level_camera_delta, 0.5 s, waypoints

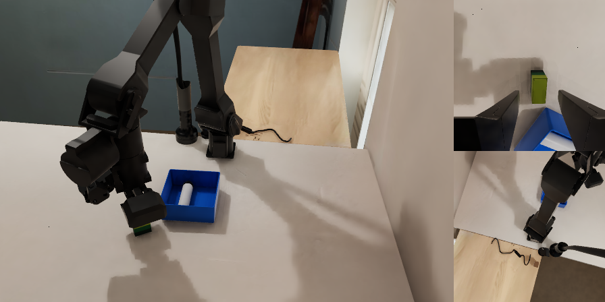R -158 530 564, 1 100 3, -43 -2 90, 38. Camera 581, 0 57 82, 100 0 0

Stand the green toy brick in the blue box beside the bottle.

R502529502500499500462
